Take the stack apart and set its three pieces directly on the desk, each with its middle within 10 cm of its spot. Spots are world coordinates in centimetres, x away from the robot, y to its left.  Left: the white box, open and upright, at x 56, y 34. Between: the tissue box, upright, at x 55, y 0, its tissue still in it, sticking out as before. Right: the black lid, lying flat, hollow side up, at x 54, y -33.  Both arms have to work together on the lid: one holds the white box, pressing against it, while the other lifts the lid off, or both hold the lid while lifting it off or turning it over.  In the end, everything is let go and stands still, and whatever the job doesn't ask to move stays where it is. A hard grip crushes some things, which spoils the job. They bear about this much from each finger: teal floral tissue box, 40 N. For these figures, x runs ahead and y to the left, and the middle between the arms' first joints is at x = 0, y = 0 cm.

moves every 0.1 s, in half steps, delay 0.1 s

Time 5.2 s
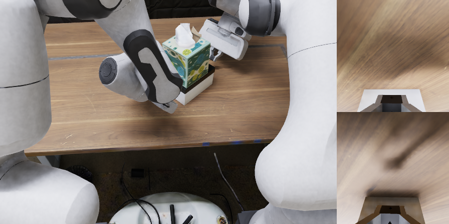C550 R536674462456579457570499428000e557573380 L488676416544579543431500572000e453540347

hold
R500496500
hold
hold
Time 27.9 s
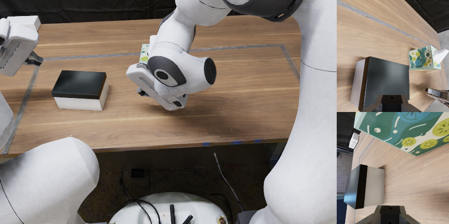C550 R468666412430562536565576496000e532538347 L391644424570568523571430493000e409535335

R452522508527484481500 L470546497532520496500
R448522507527484481500 L474560501532520494500
R445522511527484481500 L478570503532518494500
R443520515527484479500 L480576507534518496500
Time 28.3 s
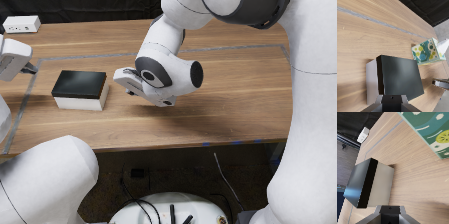C550 R460666414430559539568573511000e527541348 L387652422571566524570432478000e405539338

R459520510519490483500 L488556507526514495500
R459524510515492483500 L500552510522510495500
R461526510513494485500 L509546512522508495500
R461526510513494485500 L515542513520506497500
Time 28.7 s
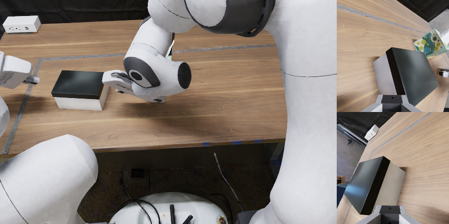C550 R452666416429557540569569524000e522544348 L385662422574563525567435465000e400545342

R464526508511496485500e454530494 L515538513518506497500
R474524505509498484500e458524492 L511528511516502499500
R480524501505500486500 L514516509512500499500
R484524499503500488500 L514506507510498498500
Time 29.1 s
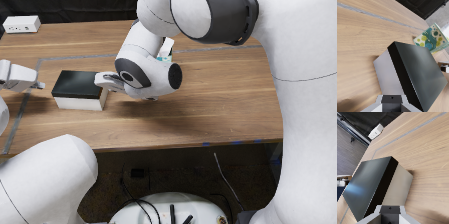C550 R446667418429556541569566530000e518547348 L387668422575561525566437459000e398548345

R488524499501502488500 L518500505510498498500
R490524500501502488500 L520500505508498498500
R488524499501502488500 L522500501508498498500
R488524497501502488500e470518491 L524502497506496498500
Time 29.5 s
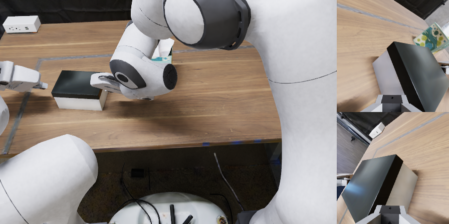C550 R442668419428556541569565531000e515549347 L389669424575561526565437457000e398549346

R492522496501502488500e471516489 L520502495506496498500
R496520494500504490500 L516500495506496498500
R500518492498504490500 L512498497506496498500
R504516494496504492500 L510496496506498498500
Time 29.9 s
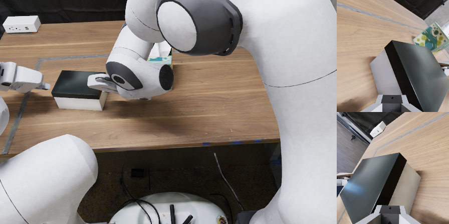C550 R440669419429557542570564533000e513550347 L390670423575560526565437458000e398549346

R506516496496504492500 L508496498506498498500
R508516496496506492500 L508496498506498498500
R506514496496504494500 L508496496
R502510494 L504496496
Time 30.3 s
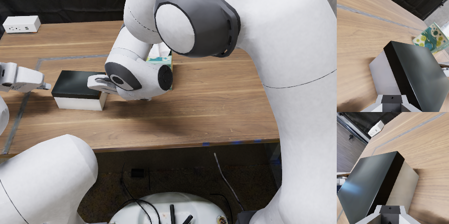C550 R441670419430558542571563531000e513550346 L391670424575560527565438457000e398549346

R500504496 L502494496
L498492496
L498492498
L500492498
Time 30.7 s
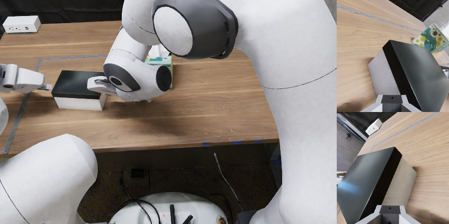C550 R441671418432560542573562530000e512551346 L391670423576559529565438456000e398549345

L502494500
L502496500
hold
hold
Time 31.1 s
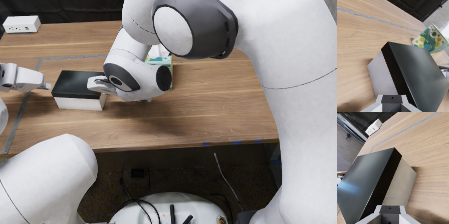C550 R441671418432560542573562530000e512551346 L391669423575559529565438456000e398548345

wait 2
R490498500 L510504496
R480496501 L522504493
R470496501 L532504492
R464496500502498502500 L538502492
R460492498502496504500 L540496494498504498500
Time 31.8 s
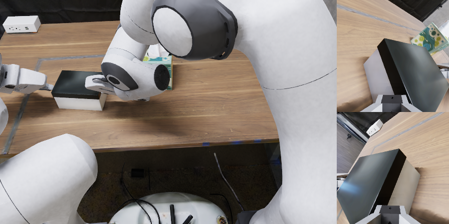C550 R439670418432560542572562530000e512551346 L394670422575559529565438457000e399547344

R454484496504494508500e483506487 L546490492498508494500
R454460492504494508500e491490478 L546468492498508492500
R455436486502494508500 L547446488498508492500
R455416482502494508500 L547430486496508492500
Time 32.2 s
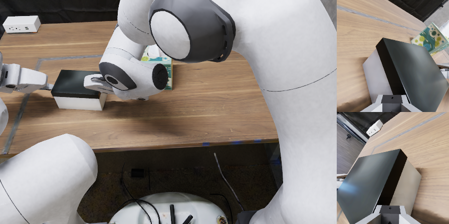C550 R439669419432560543573562530000e511551345 L394668422575560530566439457000e400546343

R457402478502492508500 L549420482496508490500
R457416478504490508500 L549436480495508490500
R459438474504490508500 L551460478493510490500
R461460474502488508500 L553482479491510488500
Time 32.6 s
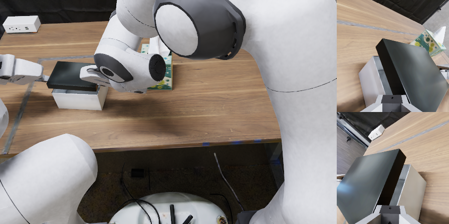C550 R438660419433560544573561529000e513547342 L393658423573560532568441456000e402541339

R461472474502488508500 L553496479491510488500
R461476476502488508500 L553500481491510488500
R459474476502490510500 L551500482491510488500
R459474478502490510500 L551498484491510488500
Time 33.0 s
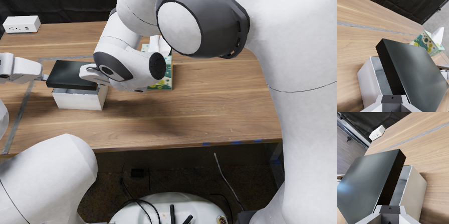C550 R438660419433560544574561529000e513546342 L394658422573560532568441457000e403540338

R459472478502490510500 L551498486493510488500
R457472480502490510500 L551496486493512488500
R469466476493490512500 L561490483485508487500
R479460473487492515500 L571484479477504487500
R500450468475496519500 L591474472463498484500
R516440465465498520500 L608466467453494486500
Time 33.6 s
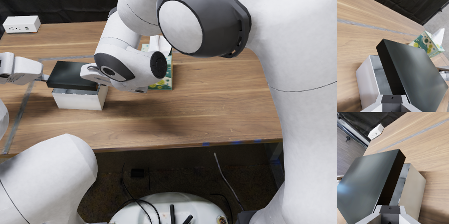C550 R439660418433561542573563525000e515545342 L395658421573560531568438461000e404539338

R526430463459500522500 L618458462447492485500
R530424461455502522500 L622456458443490487500
R530422455453502522500 L622456454442488489500
R529422449453502522500 L621458452440488491500
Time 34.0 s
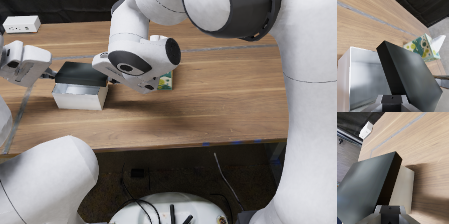C550 R449656417432565533571571506000e523540343 L404652419574562525567428482000e410535335

R527426445453502520500 L621462450440486491500
R527428441451500522500 L621464452442486493500
R531434439449500520500 L624468454442484493500
R535440436449498520500 L630472458442484495500
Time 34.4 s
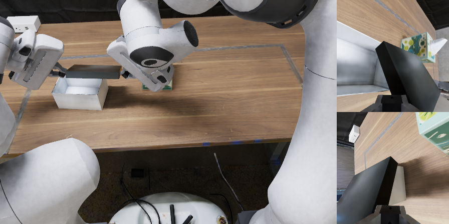C550 R459649416431569524567573483000e532534340 L415647415574565518565424509000e417530330

R543448436447498517500 L636478461442484495500
R547454434447498515500 L640484465442484497500
R551462436447496513500 L644492467444484497500
R553468439449496512500 L646496471446484497500
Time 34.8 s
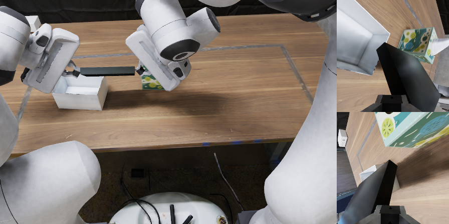C550 R472646415430570513561569462000e540529336 L428643411574567510560428535000e423526326

R529472441459492510500 L619498476458490498500
R529478443462492508500 L619502480460488498500
R531482443460492508500 L623504484460486498500
R525484443464492506500 L615502488464486496500
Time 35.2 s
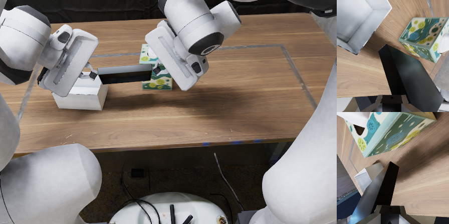C550 R485645414429570503558562447000e545527334 L440644408573568503556438554000e427525324

R535486446462492506500 L625502490464486496500
R541488446460492504500 L631502492462484496500
R533488446462492504500 L622500494466484496500
R539488446462492504500 L628500496464484496500
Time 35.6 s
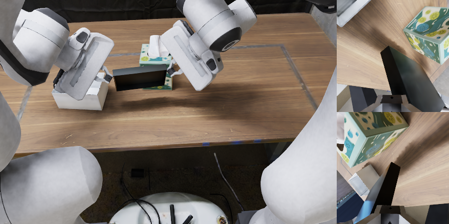C550 R496646413429570495556552436000e549526334 L452645406573568498550448569000e430525324

R543490446460494504500 L632502497462482496500
R535490446462492504500 L622502498466484496500
R539492446460492502500 L626504498464484496500
R543494448458492502500 L630506498462482496500
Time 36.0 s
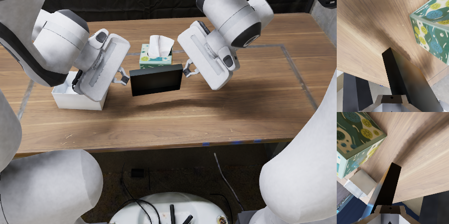C550 R509646412429569486554540426000e552526336 L466646404573568495542461582000e433525325

R532496452460492502500 L620506502464484494500
R538498458458494500500 L626508504464484494500
R542500460456494500500 L630510504462482494500
R534502464460492500500 L622510510464484494500
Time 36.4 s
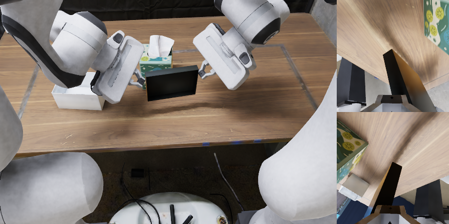C550 R520646410430568479552528419000e555527337 L476647402574567492535473590000e435525326

R540504466458492500500 L630508512464484494500
R546506466456492498500 L633508515462482494500
R538506468458492498500 L625506518466484494500
R542506470458494498500 L631508518464484494500
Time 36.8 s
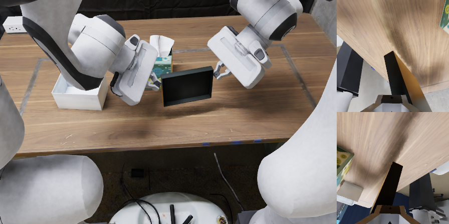C550 R531647410432567471550514415000e557528340 L488648400575565488526488596000e438526328

R546508470458494498500 L633508521464482494500
R548506470458492498500 L635508523464482492500
R553508473458492498500 L641510523466482492500
R555510475460492498500 L645512525468482492500
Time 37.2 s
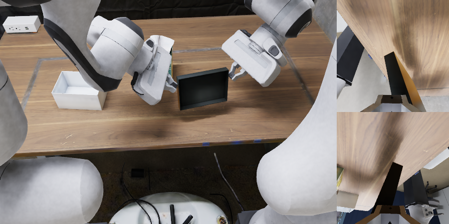C550 R545649410434565462547497412000e560531346 L502650399576563485515505599000e441529333

R557510479460492500500e524534551 L647512525468482492500
R535508478468490502500e520528541 L623508526476488493500
R535508480468490502500 L623510528478488493500
R537508482470488503500 L627510530478488491500
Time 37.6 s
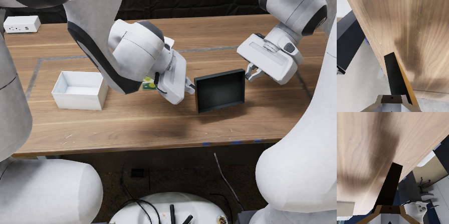C550 R556651411436563457546487412000e562535351 L514651399577562484509515598000e444531337

R547510484468488502500 L637512531476486491500
R531506482472490505500 L619508530482490491500
R537510484472490505500 L625510530482490491500
R543510486474490505500 L631510532484488491500
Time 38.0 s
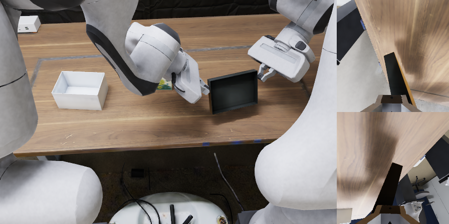C550 R567652412438562452546479414000e565539356 L525653400578560483503523597000e447535341

R553512489472488505500 L640512535482486491500
R535508486476490507500 L623510532486490491500
R539510488476490507500 L627510532486490491500
R543510490476488507500 L630512534486488491500
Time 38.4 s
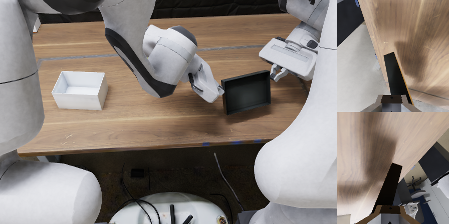C550 R579655414440561448545473415000e569545362 L538656401579559484498529596000e452540346

R554512493476488507500 L640514537486488491500
R537508490478488509500 L622510534488490491500
R530520497478490509500 L616522544490490492500
R524530507479490511500 L609532553491490490500
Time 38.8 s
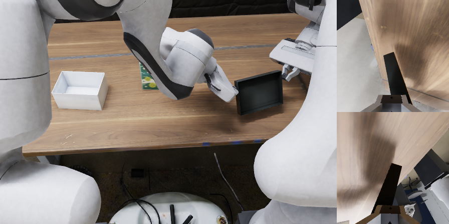C550 R589657416442560445545468417000e572550366 L548657403580558485494532594000e456544350

R503538512481488511500 L587540560491492490500
R485542515481490513500 L569546565493494490500
R467544518485490513500 L550548573498496494500
R455542524491490514500 L538548578502500498500
